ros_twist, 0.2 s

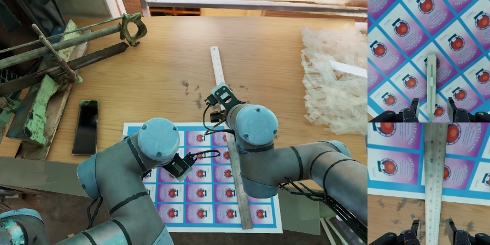R 541 -56 60, 48 11 -87, -22 98 0, 44. L 373 143 63, 12 17 -98, -82 58 0, 44. Camera 196 6 802, 37 10 -92, 12 -99 -6

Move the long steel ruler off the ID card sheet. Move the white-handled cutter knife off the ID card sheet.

right_twist: {linear: {x: 0.006, y: -0.004, z: -0.099}, angular: {x: 0.00, y: 0.00, z: 0.00}}
right_gripper: {position: 0.044}
left_twist: {linear: {x: 0.009, y: -0.003, z: -0.095}, angular: {x: -0.01, y: 0.00, z: 0.03}}
left_gripper: {position: 0.044}
